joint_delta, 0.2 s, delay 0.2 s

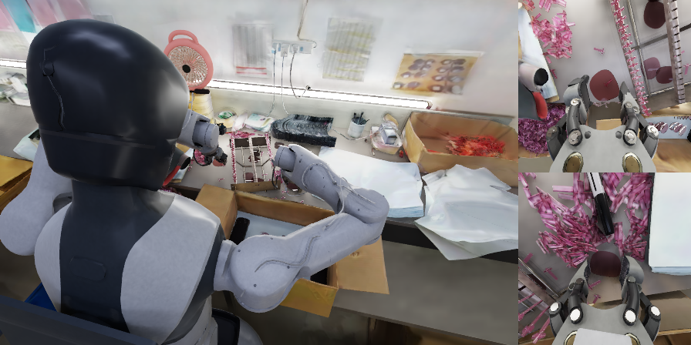R joints 9 -39 -13 -94 14 55 47, 521 -280 158, 38 -10 -92, -21 -98 1, 56. L joints 123 99 -118 -92 -98 26 -16, 504 49 249, 44 3 -90, -3 -100 -5, 50. Camera -181 -279 935, 68 15 -71, 22 -98 0

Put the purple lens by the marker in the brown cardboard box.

R568505459485519506535459 L476485439424609450500459
